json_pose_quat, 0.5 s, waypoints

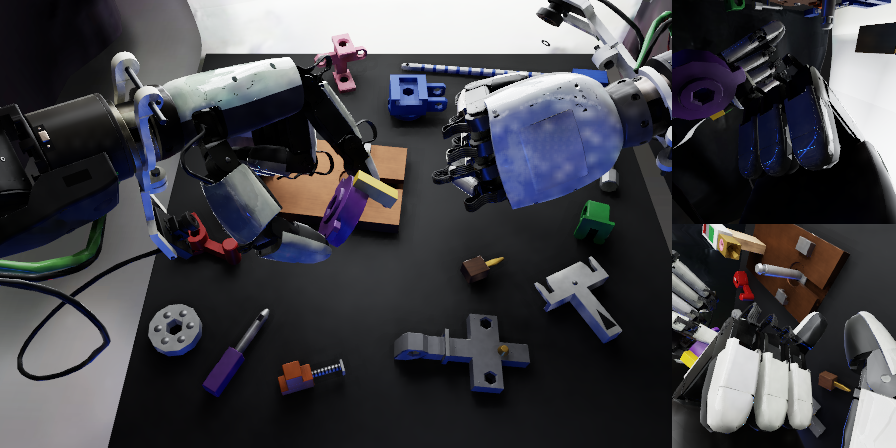R 481 -86 66, 22 21 -95, 37 -92 -12, 16, tips 40 93 66, 43 51 71, 23 74 5, 38 72 -9, 49 71 -26. L 385 43 119, -53 -81 -23, 83 -56 6, 53, tips 32 -110 76, 33 -32 79, 17 -76 7, 31 -76 -4, 42 -80 -24. Camera 138 46 463, 56 0 -83, -4 -100 -3
{"right": {"position": [0.481, -0.086, 0.066], "rotation": [0.083, -0.972, -0.180, -0.127], "gripper": 0.016, "thumb": [0.040, 0.093, 0.066], "index": [0.043, 0.051, 0.071], "middle": [0.023, 0.074, 0.005], "ring": [0.038, 0.072, -0.009], "little": [0.049, 0.071, -0.026]}, "left": {"position": [0.385, 0.043, 0.119], "rotation": [0.310, 0.701, 0.354, -0.536], "gripper": 0.053, "thumb": [0.032, -0.110, 0.076], "index": [0.033, -0.032, 0.079], "middle": [0.017, -0.076, 0.007], "ring": [0.031, -0.076, -0.004], "little": [0.042, -0.080, -0.024]}}

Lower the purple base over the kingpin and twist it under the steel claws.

{"right": {"position": [0.481, -0.084, 0.066], "rotation": [0.085, -0.972, -0.181, -0.127], "gripper": 0.022, "thumb": [0.040, 0.092, 0.066]}, "left": {"position": [0.391, 0.038, 0.132], "rotation": [0.392, 0.561, 0.369, -0.629], "gripper": 0.008}}
